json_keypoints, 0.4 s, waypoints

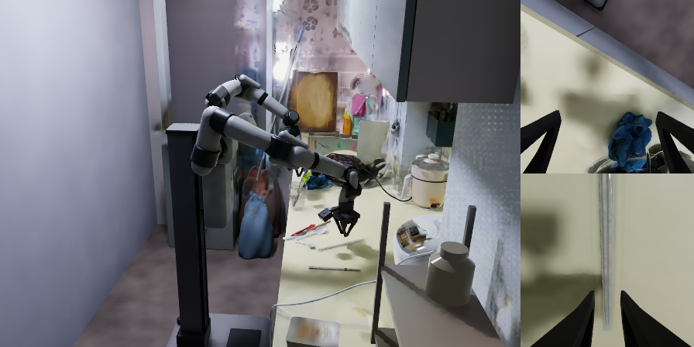R 538 -138 54, 1 0 -100, -49 87 0, 23. L 333 343 121, 0 0 -100, -50 87 1, 89. Base. Camera 375 -1774 882, -9 93 -34, 100 10 0
{"right": {"points": [537.7, -138.1, 174.0, 549.1, -156.9, 54.0, 527.8, -119.1, 53.9]}, "left": {"points": [333.8, 342.9, 241.0, 306.2, 390.8, 121.4, 360.4, 296.1, 120.7]}, "base": [0.0, 0.0, 0.000]}

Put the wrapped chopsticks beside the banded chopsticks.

{"right": {"points": [530.7, -143.6, 153.4, 541.4, -163.3, 33.4, 519.6, -124.0, 33.4]}, "left": {"points": [333.9, 342.8, 241.0, 306.0, 391.2, 121.4, 360.6, 295.7, 120.6]}, "base": [0.0, 0.0, -0.001]}
